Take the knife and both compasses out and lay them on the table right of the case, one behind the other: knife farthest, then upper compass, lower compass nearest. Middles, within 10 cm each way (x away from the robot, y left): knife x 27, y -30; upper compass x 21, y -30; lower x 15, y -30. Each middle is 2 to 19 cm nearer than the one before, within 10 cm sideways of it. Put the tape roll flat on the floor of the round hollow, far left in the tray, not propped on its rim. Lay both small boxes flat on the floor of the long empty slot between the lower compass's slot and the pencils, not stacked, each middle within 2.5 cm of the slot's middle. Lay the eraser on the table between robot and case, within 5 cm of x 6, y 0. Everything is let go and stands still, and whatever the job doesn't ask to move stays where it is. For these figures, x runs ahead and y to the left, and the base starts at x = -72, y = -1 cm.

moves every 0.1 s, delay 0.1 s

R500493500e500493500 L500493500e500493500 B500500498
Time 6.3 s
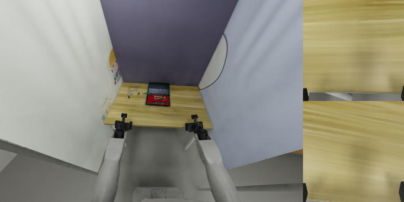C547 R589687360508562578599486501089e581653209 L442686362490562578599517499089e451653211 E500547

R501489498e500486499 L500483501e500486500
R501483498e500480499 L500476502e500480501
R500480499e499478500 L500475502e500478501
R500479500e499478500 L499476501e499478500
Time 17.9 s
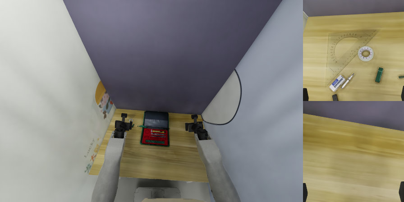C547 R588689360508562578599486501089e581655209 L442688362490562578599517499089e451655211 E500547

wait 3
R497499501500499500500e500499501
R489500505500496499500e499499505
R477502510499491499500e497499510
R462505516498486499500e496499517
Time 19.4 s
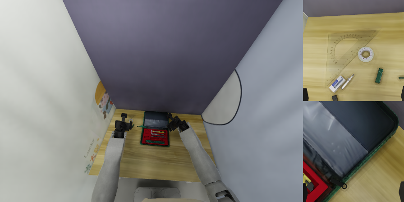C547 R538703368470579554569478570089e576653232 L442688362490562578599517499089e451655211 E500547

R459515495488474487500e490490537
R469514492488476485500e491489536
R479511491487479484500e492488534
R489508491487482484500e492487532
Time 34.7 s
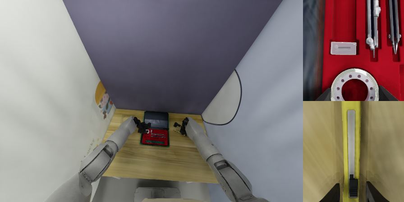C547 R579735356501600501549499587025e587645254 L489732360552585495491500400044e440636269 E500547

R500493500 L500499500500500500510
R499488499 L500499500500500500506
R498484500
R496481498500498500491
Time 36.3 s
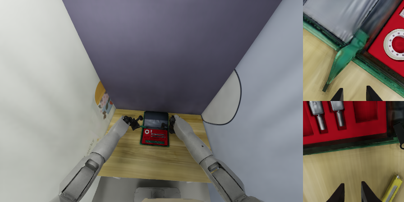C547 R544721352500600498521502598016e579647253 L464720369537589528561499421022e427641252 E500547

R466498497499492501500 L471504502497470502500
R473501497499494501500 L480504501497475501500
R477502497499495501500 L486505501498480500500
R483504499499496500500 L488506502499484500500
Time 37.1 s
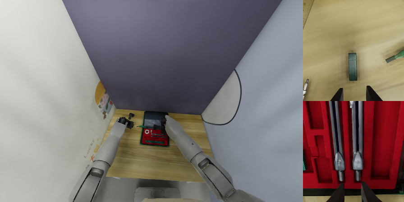C547 R530725351499600495511505599016e571645256 L449725373516591538592500462022e437646247 E500547

R498502501 L501505505
R498500501 L500501505
R497499501 L500499504
R497499501
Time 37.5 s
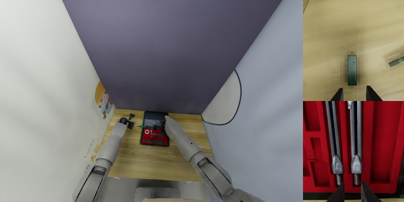C547 R530726351500600495511505599016e570645257 L449726375515591539593501463022e439646249 E500547

R497499500
R498498500
R498498500
R498498500
R498498500
R498498500
R499498500
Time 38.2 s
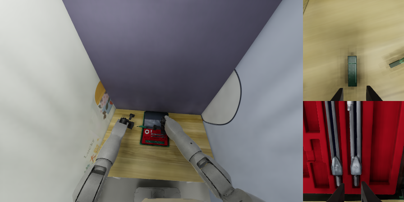C547 R530726351500600495510505599016e569645257 L449726375515591539593500463022e439646249 E500547

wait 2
R499502500500499500500 L500503501
R499506500 L501507503
R498510500500498500500 L501513505
R498514499 L503516508500499499500
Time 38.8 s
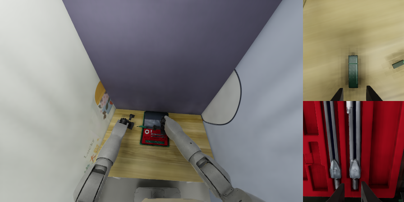C547 R529728352499600495509505600016e568645257 L449730375515591539593500463022e441646251 E500547

R498512500 L504514508
R498509500 L504510506
R498505500 L502506505
R499504501 L501504504
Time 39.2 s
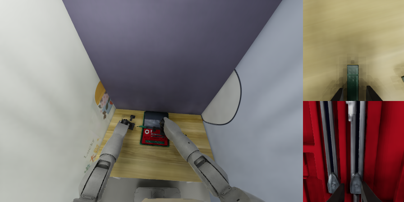C547 R529733351500600495508505600016e566644258 L450735377516591539593499464022e444644255 E500547

R499503501 L501501504
R500502501 L501501502
R500501498
hold
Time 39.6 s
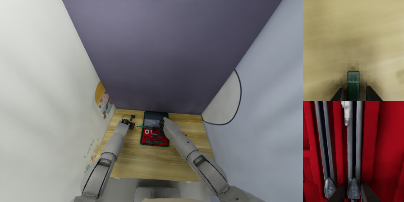C547 R528733352500600495508505600016e566644259 L450736378516591539593499464022e444644257 E500547

L500498501
L500498502
L500498501
L500498501
hold
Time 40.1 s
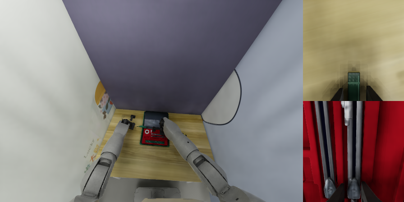C547 R528733352500600495508505600016e566644259 L450736378516591539593499464022e444644257 E500547

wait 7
R500499500500500500492 L500498500500500500486
R500499500501500500492 L500498500500500500486
R500499500500500500495 L500499499500500500494
hold
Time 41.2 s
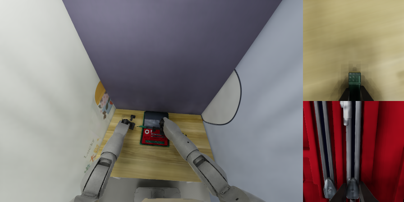C547 R528733352500600496508504600013e566644259 L450736378516591539593499464010e444644257 E500547

hold
R500499500500500500504
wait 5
R501495501 L500494500
R501491503 L500488500
R503484503 L504479497500503500500
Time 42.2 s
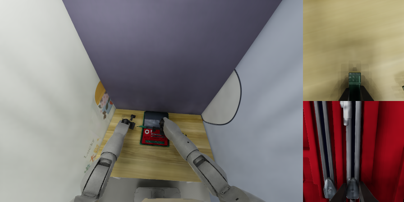C547 R528733352499600496508504600013e566644258 L452734379516591539593499463010e443644256 E500547

R503478503 L507475493500505500500
R510478501501501500500 L517478484500512501500
R518482498501503499500 L528483477499519501500
R531490492500506499500 L540489470499526501500
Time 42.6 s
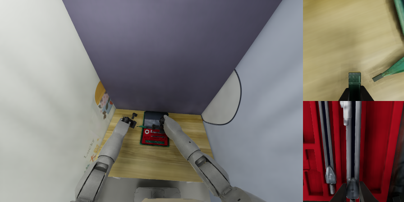C547 R529724353498600497509503600013e570645256 L460725374522590536585499448010e438645251 E500547

R541494489500508499500 L544490468500529501500
R553496487501510499500 L545492468501530501500
R560498484501511498500 L544494469500530500500
R566500481500513498500 L546495470500530500500
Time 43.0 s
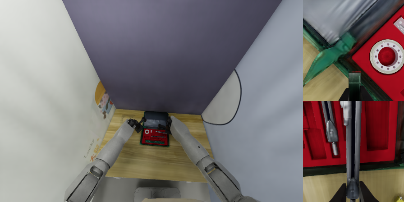C547 R546722349499600499522501598013e580648249 L481723359536591522555499417010e431644248 E500547

R569501480500514499500 L546493475501530501500
R566502481501513499500 L545492479502528500500
R562504482501512499500 L543493481501525500500
R549508485501510499500 L536496484501521500500
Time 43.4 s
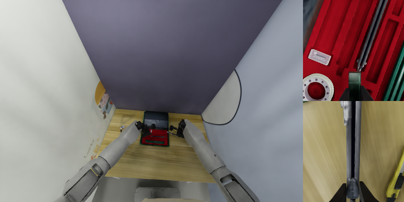C547 R571724342499600500540500592013e591650239 L499723347541591507519499402010e429642251 E500547

R540511488500508499500e505502483 L531497487501519500500
R524515492500505499500e495502490 L527499490500515499500
R511519494 L522500494500512499500
R499518495 L514504498500507500500
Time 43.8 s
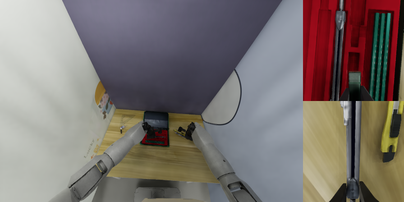C547 R586729340502600502549498587013e594650234 L511723342542591498495500400010e432641255 E500547

R496514497 L509507500500505500500
R498509500 L505507502
R498506501 L502506503
R498502502e491500501 L500503503
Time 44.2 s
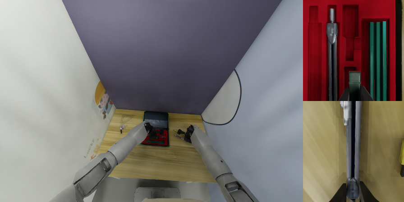C547 R585735338501600500548499588013e592651234 L513727341542591495491499400010e435641257 E500547

R498499503e492500501 L500502503
R496498502 L501500502
R497498501 L501499501
R498498500 L501498501
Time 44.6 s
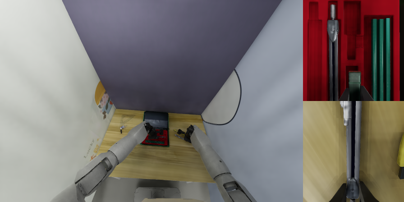C547 R585736339501600501549499587013e590651234 L512728342542591495491499400010e436641258 E500547

R498498500 L501498501
R499498501 L501498501
R499498501 L501498501
R499498501
R500498501
R500498501
R500498501
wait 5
R500499500500501500514 L500504500
